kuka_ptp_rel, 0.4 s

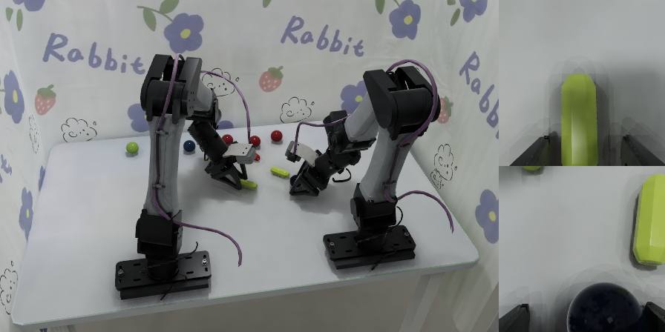R joints 3 83 21 -6 -34 -50, 233 -123 18, 29 58 -77, 87 -49 -4, 58. L joints -20 119 71 -49 37 103, 271 22 19, -32 -52 -79, -86 50 1, 37. Camera -660 162 864, 75 -13 -65, -17 -99 0

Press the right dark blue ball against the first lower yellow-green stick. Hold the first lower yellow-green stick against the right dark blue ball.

R: PTP_REL {A1 -0.01, A2 -0.10, A3 -0.33, A4 0.53, A5 0.19, A6 0.14}
R: GRIP(57.9)
L: PTP_REL {A1 -0.02, A2 0.11, A3 0.07, A4 0.05, A5 0.00, A6 -0.05}
L: GRIP(36.6)
